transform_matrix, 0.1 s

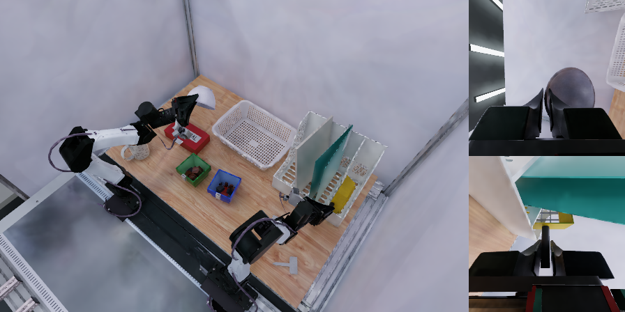R 435 -438 123, 93 -21 -31, 32 1 95, 17. L 385 184 372, 74 -62 25, 26 -8 -96, 6. Camera -169 -454 1235, 43 35 -84, 63 -78 0
right matrix: 0.200 0.323 0.925 0.435 0.977 0.009 -0.214 -0.438 -0.077 0.946 -0.313 0.123; gripper: 0.017
left matrix: -0.615 0.263 0.744 0.385 -0.782 -0.079 -0.618 0.184 -0.104 -0.962 0.254 0.372; gripper: 0.006

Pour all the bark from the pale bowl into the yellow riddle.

right matrix: 0.216 0.333 0.918 0.429 0.973 0.007 -0.231 -0.440 -0.083 0.943 -0.323 0.126; gripper: 0.000
left matrix: -0.616 0.262 0.743 0.385 -0.781 -0.079 -0.620 0.184 -0.103 -0.962 0.253 0.372; gripper: 0.000
